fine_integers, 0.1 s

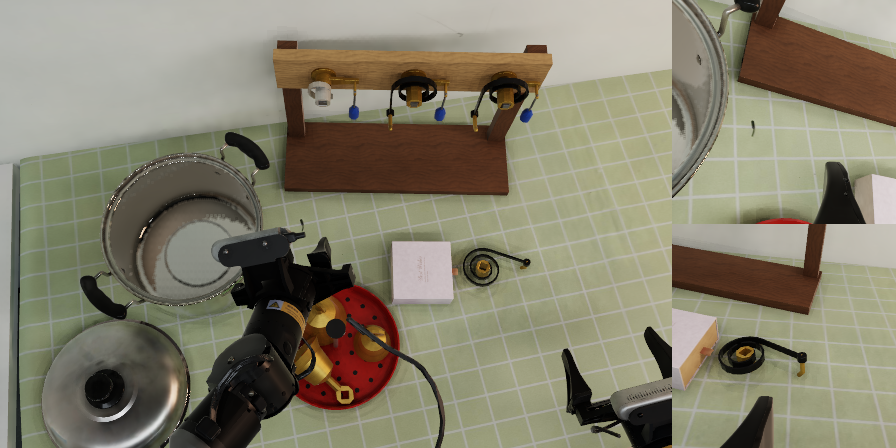R 172 -289 153, 94 5 -34, 9 -99 8, 100. L 338 74 217, 71 -29 -64, -7 -94 34, 42. Camera 95 74 987, 33 -5 -94, -15 -99 0
17160,-28890,15260,25563,1827,17898,10040,33822,7356,21734,25621,977,10996,4248

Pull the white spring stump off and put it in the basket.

17165,-28894,15272,25553,1839,17897,10040,37859,7255,22363,24139,1166,11066,4180
